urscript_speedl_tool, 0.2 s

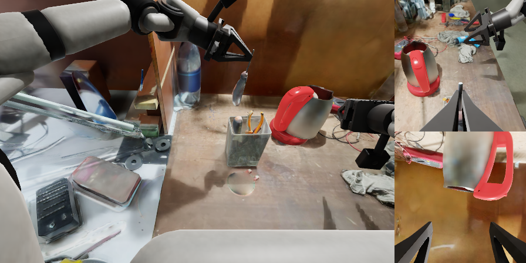R 388 309 364, 17 54 82, -98 6 17, 62. L 114 201 435, 91 39 -15, -13 -6 -99, 3. Base. Camera 567, 0 72 70, 100 0 0

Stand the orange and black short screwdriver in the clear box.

speedl(in_tool([0.000, 0.000, 0.000, 0.00, 0.00, 0.00]), a=5) # right
rq_move(77) # right
speedl(in_tool([0.015, -0.029, 0.032, -0.03, 0.14, 0.11]), a=5) # left
rq_move(255) # left
set_base([0.000, 0.000, 0.00])
